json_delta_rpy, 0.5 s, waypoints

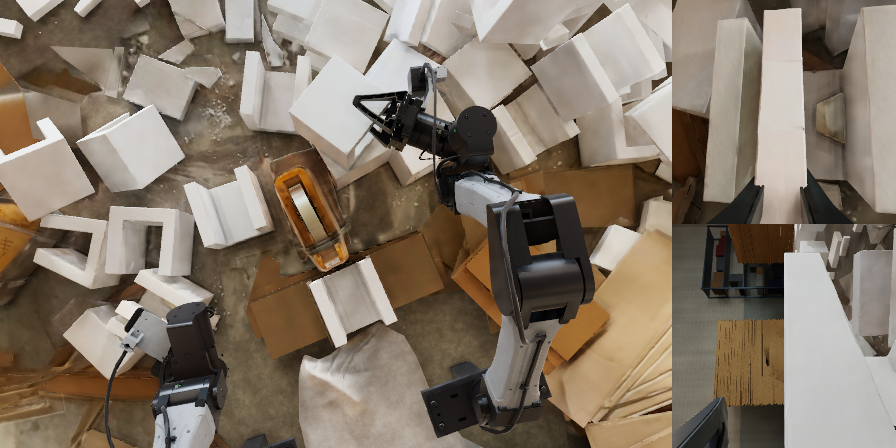R 522 -172 212, 65 76 -2, -1 -3 -100, 60. L 275 271 118, 37 49 -79, 66 -73 -15, 16. Camera 301 -51 970, 7 -3 -100, -33 -94 0

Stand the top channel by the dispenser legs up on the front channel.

{"right": {"position": {"x": 5.4, "y": 4.8, "z": -10.7}, "rotation": {"roll": 0.7, "pitch": 1.9, "yaw": -0.4}, "grip": 0.00}, "left": {"position": {"x": 11.0, "y": -2.3, "z": -33.0}, "rotation": {"roll": -1.9, "pitch": -3.6, "yaw": -1.5}, "grip": 0.00}}
